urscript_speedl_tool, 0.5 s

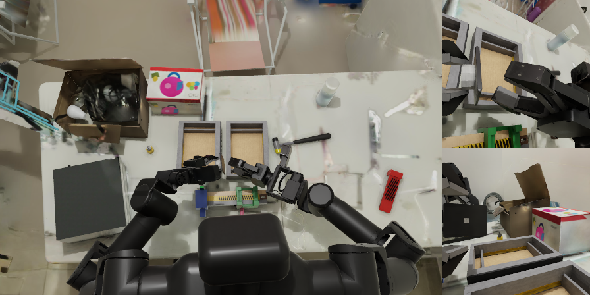R 25 1135 332, -89 22 41, 20 98 -9, 65. L -40 1148 338, 59 69 41, 17 39 -90, 32. Camera 1308, -1 94 33, 100 1 0

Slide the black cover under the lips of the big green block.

speedl(in_tool([-0.012, 0.011, -0.003, -0.15, -0.23, -0.28]), a=5) # right
rq_move(98) # right
speedl(in_tool([-0.065, -0.013, -0.086, 0.08, -0.10, -0.28]), a=5) # left
rq_move(255) # left
